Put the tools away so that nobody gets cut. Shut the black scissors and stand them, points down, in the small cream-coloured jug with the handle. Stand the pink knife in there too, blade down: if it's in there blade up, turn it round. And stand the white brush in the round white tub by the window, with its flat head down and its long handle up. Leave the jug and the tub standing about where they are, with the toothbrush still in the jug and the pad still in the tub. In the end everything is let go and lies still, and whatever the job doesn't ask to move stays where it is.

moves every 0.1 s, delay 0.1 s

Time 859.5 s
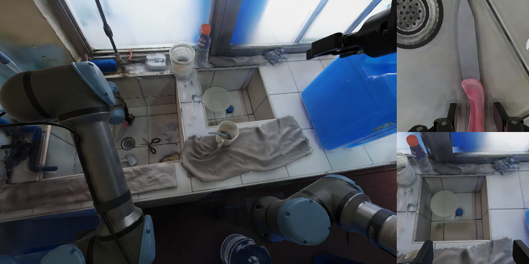C566 R583579339492586550599501514087 L410757373498600493407501537045

L500498501
L500498502
L500498502
L500497501
L500498501
hold
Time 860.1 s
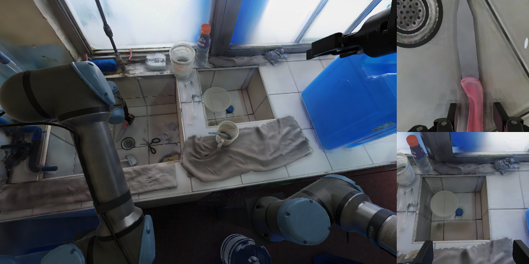C566 R583579339492586550599501514087 L410756373498600493407500537045

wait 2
L500501499
L500502499
L500502499
L500502499
L500501500500500500460
L500501500500500500460
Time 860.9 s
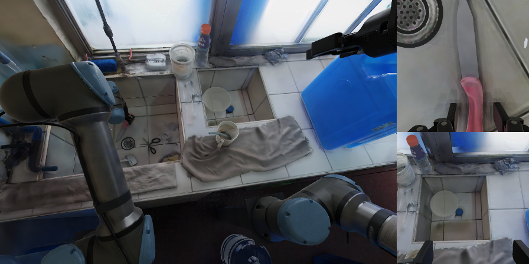C566 R583579339492586550599501514087 L410756373498600493407500537044

L500501500500500500460
L500500500500500500472
L500500500500500500481
L500500500500500500481
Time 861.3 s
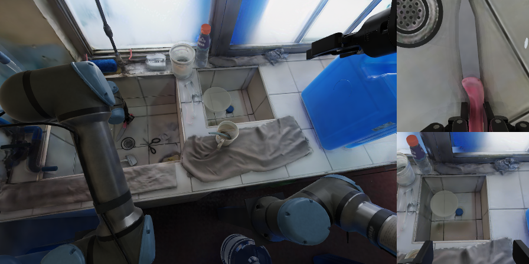C566 R583579339492586550599501514087 L410756373498600493407500537020

L500491500500500500481
L500481500
L501458499
L503442499501502500490
L512429496504506498490
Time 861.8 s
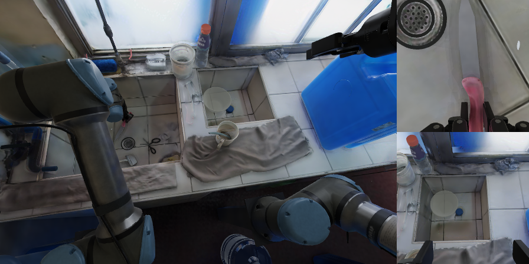C566 R583579339492586550599501514087 L410748373498600493407501537020

L521427494506511497490
L534431489509517495490
L542436487512521494490
L552444482514526490490
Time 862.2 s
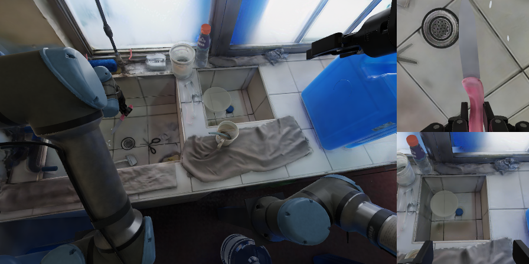C566 R583579339492586550599501514087 L419723370502600501414501551020

L557448481514528488490
L560451479512530486490
L560452479512529486490
L559451479510529485490
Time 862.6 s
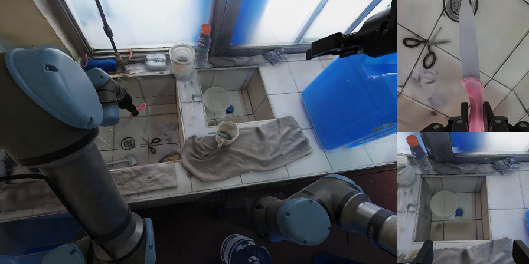C566 R583579339492586550599501514087 L440704363520597514437502578020

L560451479509529484490
L559449480506529483490
L559449479505528483490
L558448481503527483490
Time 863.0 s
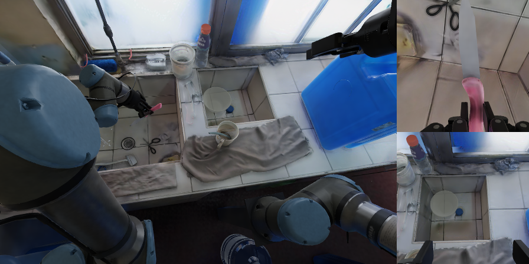C566 R583579339492586550599501514087 L461687356545589512470502595020

L558448481502527482490
L557447482500527482490
L557446482499527483490
L557446482497527484490
